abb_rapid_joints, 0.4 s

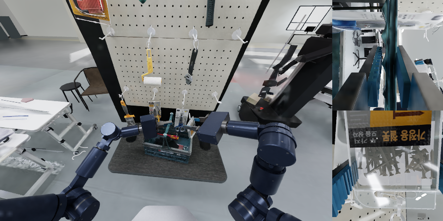R joints 131 -107 66 118 20 -100 -6, 518 -123 333, 57 67 -47, -77 63 -3, 61. L joints -109 -106 111 -85 -69 54 -20, 579 -25 266, 26 -96 2, -4 1 100, 12. Torso joints 546. Base. Head 0 40. Camera 147 -1 727, 77 0 -64, 0 -100 1
T_ROB_R: MoveAbsJ [130.8,-107.3,66.0,118.1,20.1,-99.7,-5.5], vmax, fine, tool0;
T_ROB_R: g_MoveTo 60.8;
T_ROB_L: MoveAbsJ [-108.6,-106.2,111.2,-85.2,-69.3,53.8,-20.2], vmax, fine, tool0;
T_ROB_L: g_MoveTo 12.3;
Set_torso [545.9];
Set_base [0.0,0.0,0.0];
Set_head [0.0,40.0];

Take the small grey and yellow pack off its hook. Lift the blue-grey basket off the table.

T_ROB_R: MoveAbsJ [137.9,-107.6,69.5,104.8,33.6,-99.0,-12.1], vmax, fine, tool0;
T_ROB_R: g_MoveTo 19.9;
T_ROB_L: MoveAbsJ [-107.3,-105.4,114.3,-96.4,-62.5,55.3,-32.3], vmax, fine, tool0;
T_ROB_L: g_MoveTo 0.0;
Set_base [0.0,0.0,0.1];
Set_head [0.0,39.9];
